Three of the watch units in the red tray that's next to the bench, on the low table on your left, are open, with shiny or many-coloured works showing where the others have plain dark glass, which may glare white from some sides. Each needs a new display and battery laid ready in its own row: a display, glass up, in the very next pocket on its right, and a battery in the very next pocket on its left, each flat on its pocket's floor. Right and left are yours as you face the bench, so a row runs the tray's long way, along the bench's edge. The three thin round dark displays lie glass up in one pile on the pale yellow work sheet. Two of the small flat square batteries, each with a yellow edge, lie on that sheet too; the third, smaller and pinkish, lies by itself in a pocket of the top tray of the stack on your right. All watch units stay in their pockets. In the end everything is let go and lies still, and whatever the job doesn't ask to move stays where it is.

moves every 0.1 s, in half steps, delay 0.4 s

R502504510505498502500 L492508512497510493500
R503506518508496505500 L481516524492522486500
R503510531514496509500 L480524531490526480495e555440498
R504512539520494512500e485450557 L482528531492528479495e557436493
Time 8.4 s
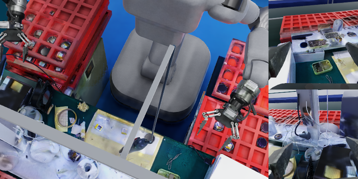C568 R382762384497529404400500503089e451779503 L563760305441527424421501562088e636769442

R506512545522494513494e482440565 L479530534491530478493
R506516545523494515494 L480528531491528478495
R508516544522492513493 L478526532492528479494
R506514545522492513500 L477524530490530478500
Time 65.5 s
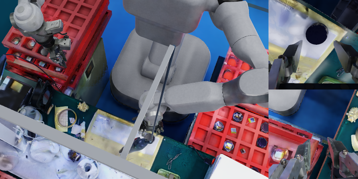C568 R425794401523597490511487401031e402715498 L517820327501599487599500511053e593697332

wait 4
L499512498
L499522496
L500520496
L503516497
L500516496
L503518497
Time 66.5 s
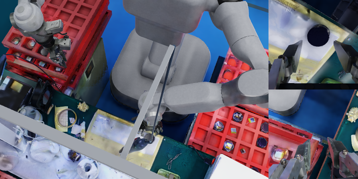C568 R425794401523597490511487401031e402715498 L517821327501599488599500511053e592698331

L503514497
L503512497
L501512497
L501508497
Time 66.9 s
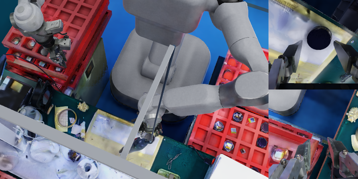C568 R425794401523597490511487401031e402715498 L516825326501599488599500511053e591700331

L501506497
L501504497
L502502499
L501502497
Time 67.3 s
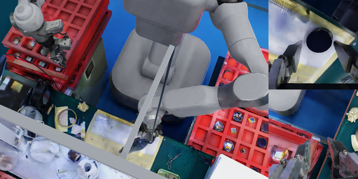C568 R425794401523597490511487401031e402715498 L517827326501599488599500511053e590702331

hold
hold
hold
L502500499499502498484
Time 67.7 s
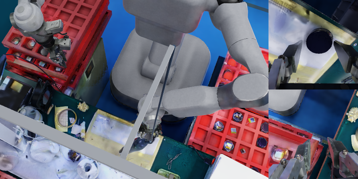C568 R425794401523597490511487401031e402715498 L517828326501599488599500511053e590702331

L502500499500502500484
L500500500500500500487
L499498498498500501494
L499498498498500501494
L500500500500500500494
L501492502500500500504
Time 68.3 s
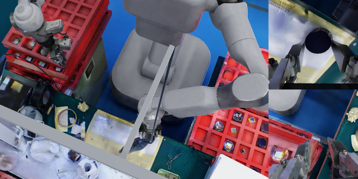C568 R425794401523597490511487401031e402715498 L517828326502599488599500510043e590702331

L499484503
L500470504
L498460505
L496472501
L498490501
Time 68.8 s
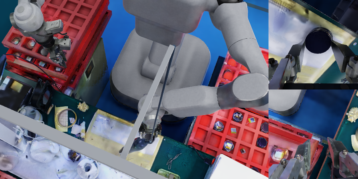C568 R425794401523597490511487401031e402715498 L517827326501599487599500510043e590701331

hold
hold
hold
hold
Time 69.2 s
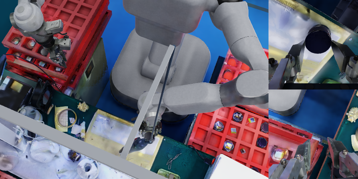C568 R425794401523597490511487401031e402715498 L517822327501599487600500510043e592698331

L514488508
L527478513
L545486523500494500500
L559500531500488500500
L565508535502488499500
L564514533502490499500
L563518531500490500500
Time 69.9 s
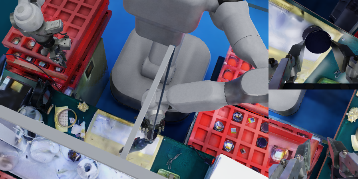C568 R425794401523597490511487401031e402715498 L522819329501599487599500512043e597697333

L564522533500488500500
L563526536502488499500
L563528536502490499500
L562528534502490499500
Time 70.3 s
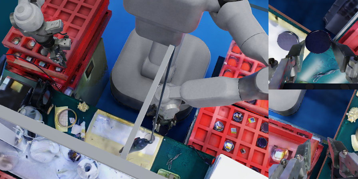C568 R425794401523597490511487401031e402715498 L533821334503599487598500520043e606697335

L563530536502488499500
L564532533502488499500
L565530535502488499500
L564530533502488499500
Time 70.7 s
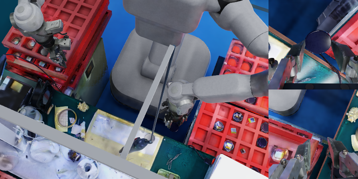C568 R425794401523597490511487401031e402715498 L546826339503599487596500528043e616700339

L563532536502488499500
L562532534502488499500
L562532534502488499500
L563532531502488499500
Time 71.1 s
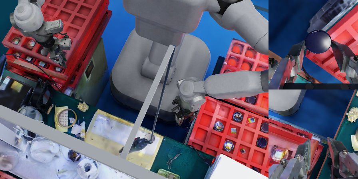C568 R425794401523597490511487401031e402715498 L558832345504599487593501537043e626702344

L562532532502488499500
L561534530502488499500
L559538531502488499500
L552540523501492497500
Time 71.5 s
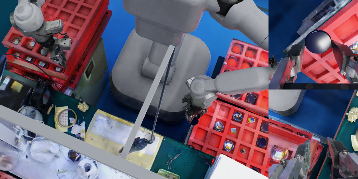C568 R425794401523597490511487401031e402715498 L571838350505599488589501545043e635705351

L545540517
L531540509e507520506
L523540508e499520498
L511530502
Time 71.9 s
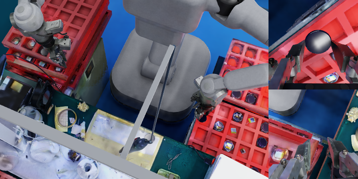C568 R425794401523597490511487401031e402715498 L582844355506599489586501552043e642708358

L506526498
L503524497
L504520499
L504514499
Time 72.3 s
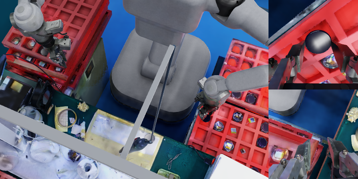C568 R425794401523597490511487401031e402715498 L587852357507599489585500552043e643711358

L501514497
L501516497e482500481
L503516497e479500480
L505512496
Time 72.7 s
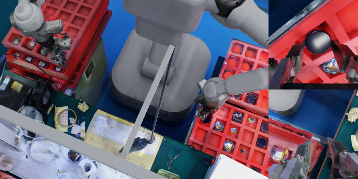C568 R425794401523597490511487401031e402715498 L588856357507599489585500552043e640713356

L503510497
L502506499500500500514
L502502499500500500505
hold
